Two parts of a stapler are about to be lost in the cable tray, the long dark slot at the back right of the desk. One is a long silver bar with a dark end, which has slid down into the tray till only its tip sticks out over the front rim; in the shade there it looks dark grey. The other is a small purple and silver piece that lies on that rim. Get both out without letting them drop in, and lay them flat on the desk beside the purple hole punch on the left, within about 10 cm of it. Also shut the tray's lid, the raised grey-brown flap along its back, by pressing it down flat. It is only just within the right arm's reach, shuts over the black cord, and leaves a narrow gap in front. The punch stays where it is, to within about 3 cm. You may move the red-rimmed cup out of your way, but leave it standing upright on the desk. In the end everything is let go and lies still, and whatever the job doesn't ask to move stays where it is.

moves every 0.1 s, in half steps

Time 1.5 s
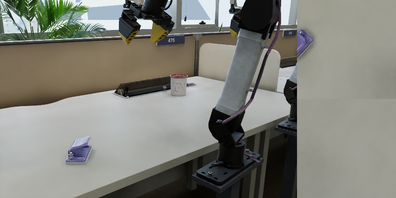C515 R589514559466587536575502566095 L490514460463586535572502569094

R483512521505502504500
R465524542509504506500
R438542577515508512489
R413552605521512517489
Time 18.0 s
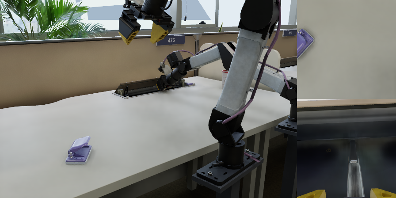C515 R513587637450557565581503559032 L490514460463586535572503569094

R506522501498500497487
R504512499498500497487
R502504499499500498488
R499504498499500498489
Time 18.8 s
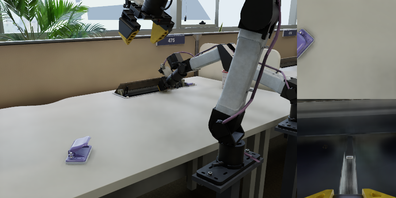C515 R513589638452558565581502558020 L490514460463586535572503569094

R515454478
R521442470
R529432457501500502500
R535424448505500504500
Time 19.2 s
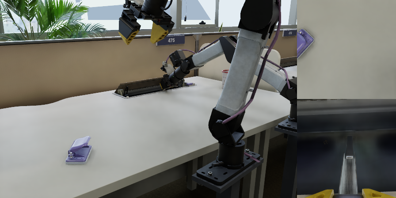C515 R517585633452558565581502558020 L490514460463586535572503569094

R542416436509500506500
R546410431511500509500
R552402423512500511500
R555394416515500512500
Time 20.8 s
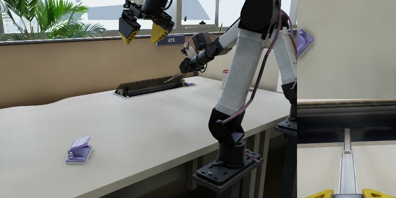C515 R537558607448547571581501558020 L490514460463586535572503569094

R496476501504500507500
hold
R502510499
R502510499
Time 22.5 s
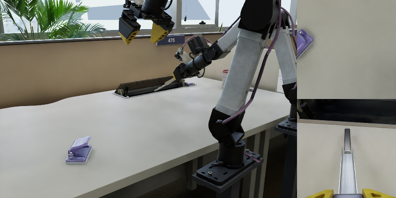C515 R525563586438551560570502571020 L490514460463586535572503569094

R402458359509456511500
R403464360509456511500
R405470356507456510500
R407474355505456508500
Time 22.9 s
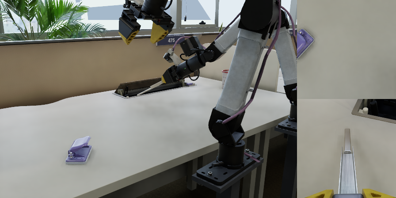C515 R510562562425549544552503585020 L490514460463586535572503569094

R407476355505454508500
R403480356505454508500
R399482358505454508500
R394488357504454507500
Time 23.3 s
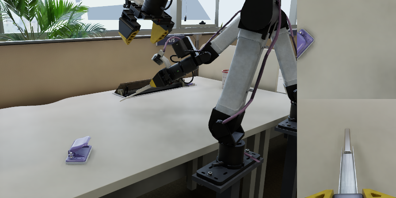C515 R496561538416547526531503595020 L490514460463586535572503569094

R397494355503454505500
R400500352503454505500
R404504350504454502500
R405508349503454501500
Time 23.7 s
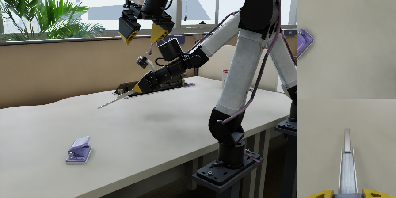C515 R480560514411545506509503600020 L490514460463586535572503569094

R407510348502454499500
R410510349502454499500
R416514354503454498500
R424518359502456496500
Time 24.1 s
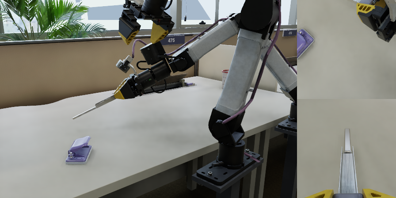C515 R464560490411543487487503599020 L490514460463586535572503569094

R435524373504458495500
R444530386503462493500
R463548414503470493500
R479566439503478493500
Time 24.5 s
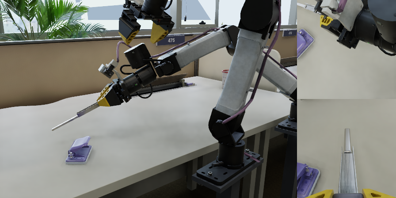C515 R454562474414543473471503596020 L490514460463586535572503569094

R495586467503484493500
R498594482502490496500
R501590490503492501500
R502588492502492503500
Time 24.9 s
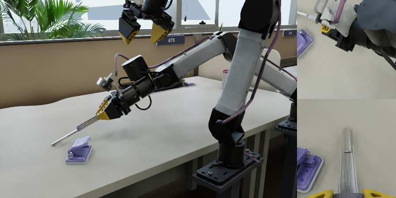C515 R454572472415544470469503595020 L490514460463586535572503569094

R507602493502494499500
R511618495503494493500
R515622497503494491500
R519624497505494485500
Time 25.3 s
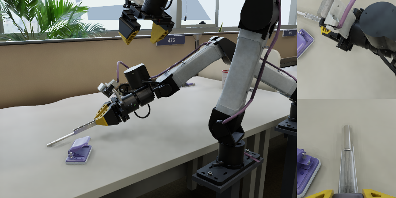C515 R452576471412537469468502595020 L490514460463586535572503569094

R522616497504494481500
R523608499505496478500
R526602500506496477531
R526600500505496475531
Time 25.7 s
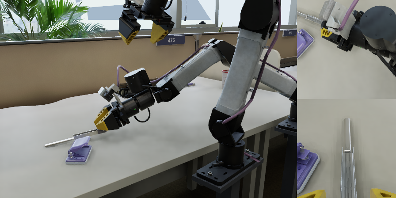C515 R453580471413538469467502595041 L490514460463586535572503569094

R523590499505496478518
R516566499505496485500
R511542498503496491500
R506518498
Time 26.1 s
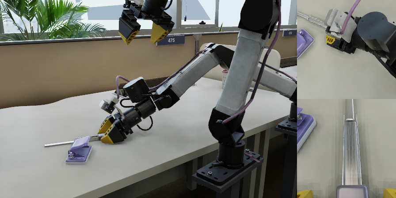C515 R455590471416546469467503594050 L490514460463586535572503569094

hold
hold
hold
hold
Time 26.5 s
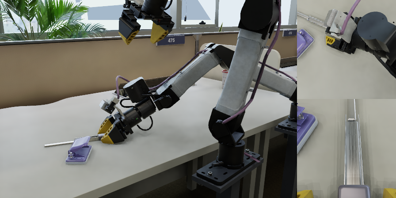C515 R455590471417546469466502594050 L490514460463586535572503569094

R514476503
R527450508
R546424527499502498500
R556398542499506498500
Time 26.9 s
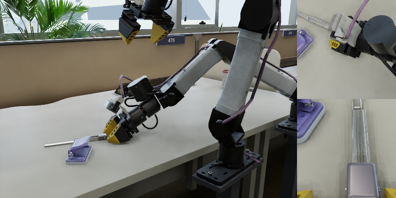C515 R462589472419549468465503594050 L490514460463586535572503569094

R559398586498516504500
R555402627498526511500
R555412656497534514505
R551420665498538516505
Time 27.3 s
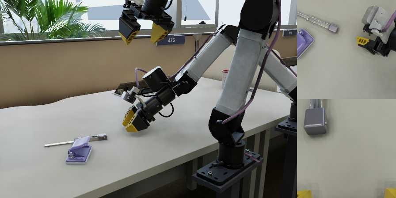C515 R476587490420555477476506597053 L490514460463586535572503569094

R551420661499538517500
R549416654500538519500
R547414656502538521500
R550416659502538521500
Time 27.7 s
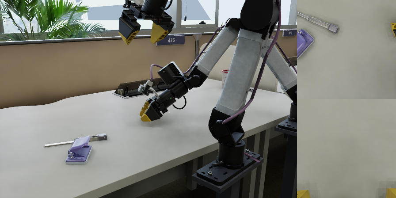C515 R489586515418557491494507600055 L490514460463586535572503569094

R552420662503538519506
R556426662505538518506
R556428657505536516505
R559430655505534516500
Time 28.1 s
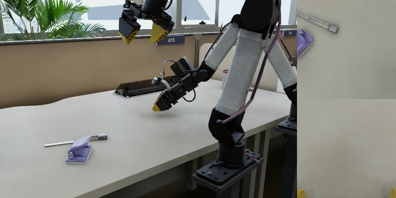C515 R502584541419558508514507599061 L490514460463586535572503569094

R561432654507532514500
R564438652506532513500
R566442651507530510500
R567444650507528507500
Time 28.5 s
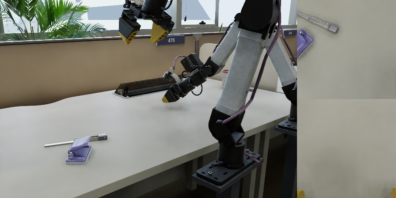C515 R515583566422558523533508594062 L490514460463586535572503569094

R567444650508528504506
R563440655509528506506
R560440657511528505505
R563452657509528503500
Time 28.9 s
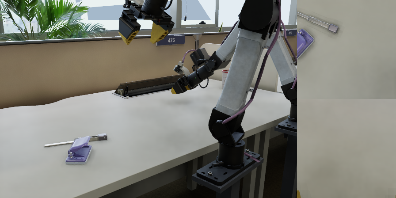C515 R528579591427557537549506587069 L490514460463586535572503569094

R568470654506530501500
R573486651502530496500
R576488649499530496505
R576484651502530496505
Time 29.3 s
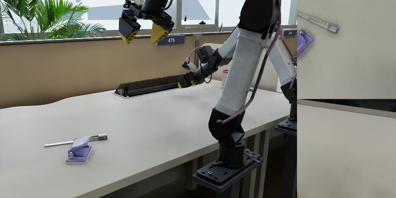C515 R540579615435558549563506577073 L490514460463586535572503569094

R578480655502532496500
R580482654504532495500
R578484645503532493500
R579486637500532493500
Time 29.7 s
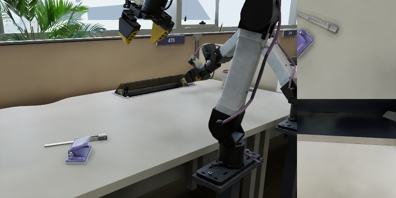C515 R552578639444558558574505567074 L490514460463586535572503569094

R565488610500528493500
R554488586501524494500
R537490552499516496500
R524488537501512497500
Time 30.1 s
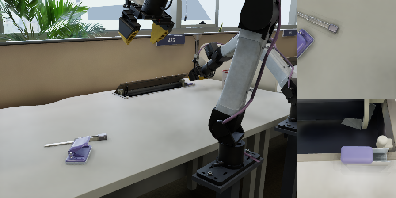C515 R559579651450560562580503560074 L490514460463586535572503569094

R515484523502510499500
R513480520503510498500
R512476518504508499500
R510474519506508501500
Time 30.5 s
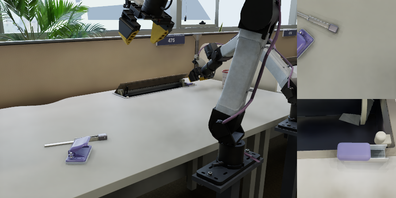C515 R560580652452562561580504560074 L490514460463586535572503569094

R509474521507508500500
R509474521507508500500
R509476518506508501500
R508484512504506502500
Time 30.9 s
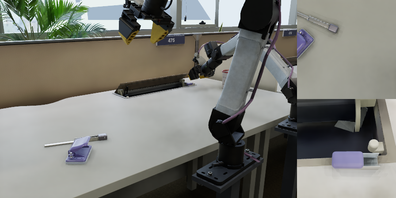C515 R561577654453561564582502558074 L490514460463586535572503569094

R506494506
R502496503
R498496501
R497496499
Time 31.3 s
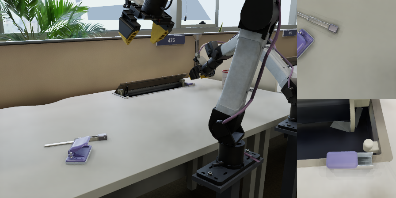C515 R562577654454561565583503556074 L490514460463586535572503569094

R497496499
R497496499
R497496499
hold
hold
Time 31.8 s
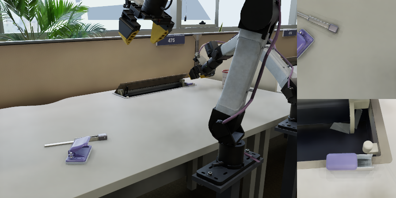C515 R562577654454560565583502556074 L490514460463586535572503569094

hold
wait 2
R488516515504500502500
R479530530508500504500
R472542545510500508500
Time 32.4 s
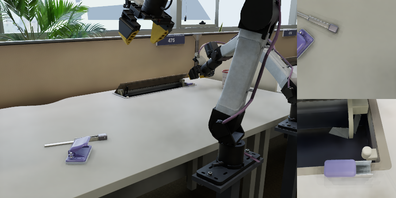C515 R560578657453558567583502556074 L490514460463586535572503569094

R471552550510502508500
R476544540507502507500
R479526530508502504500
R483508521507500503500
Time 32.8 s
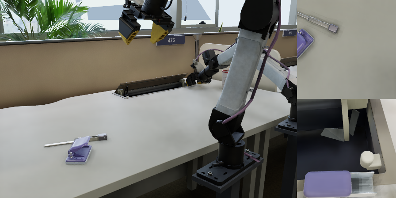C515 R558587662453555569583503555074 L490514460463586535572503569094

R483500518507500503500
R484502515
R484514513
R484522508
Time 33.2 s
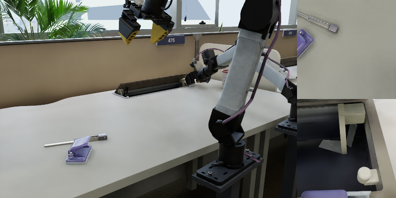C515 R557586665452552571583502555074 L490514460463586535572503569094

R486528504
R488524500
R489518498
R491516497496500498495
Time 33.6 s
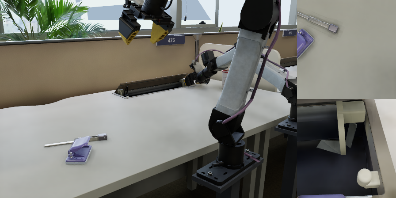C515 R557587666452552571583502555073 L490514460463586535572503569094

R489514495496500498495
R489514495497500499492
R491516494496500498492
R492516496496500498492
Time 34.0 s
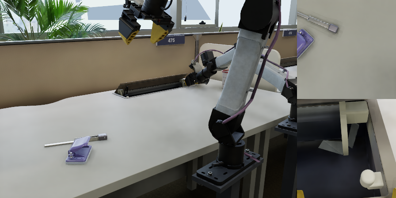C515 R556588666452552570583502555062 L490514460463586535572503569094

R496512498497500499492
R500506500499500498492
R503502501500500500492
R503500501500500500492
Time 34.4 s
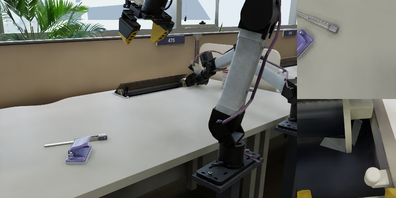C515 R555589666452553570583502555052 L490514460463586535572503569094

R502502499500500500492
R502500499500500500495
R502502499500500500495
R503482498500500500506
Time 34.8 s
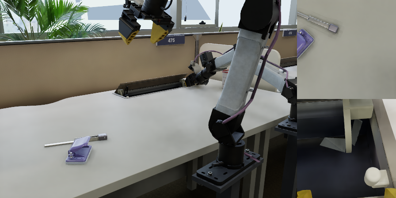C515 R555589666452553570583502555052 L490514460463586535572503569094

R504464495
R510446486
R516430477
R520420475
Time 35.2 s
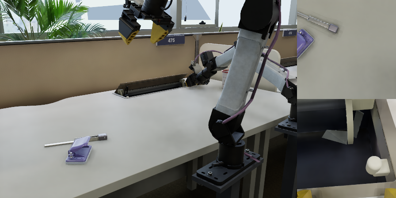C515 R557589662453556568583503555052 L490514460463586535572503569094

R518408481
R510410493509500503500
R501414502512500504500
R500422507513498506500
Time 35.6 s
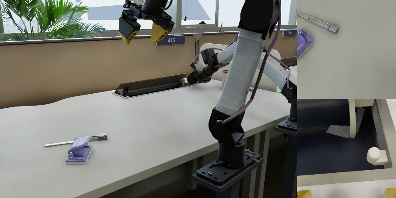C515 R558586660453558567583503555052 L490514460463586535572503569094

R500432507511500505500
R500434507511500505500
R500432507512500504500
R500436507511500505500
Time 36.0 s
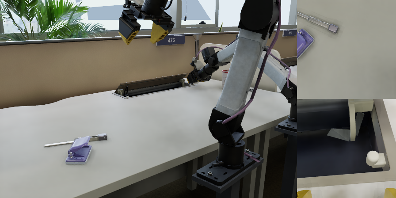C515 R558582660453556568583503555052 L490514460463586535572503569094

R500450507509500503500
R500472507507500503500
R502498503
R503512501
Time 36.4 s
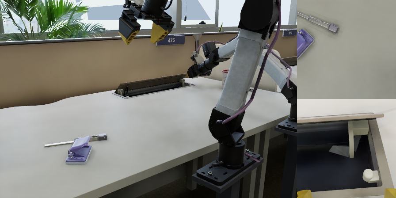C515 R557575661452552570583502555052 L490514460463586535572503569094

R503514501
R503514501
R502514499
R502514499
R502514499
R500512500
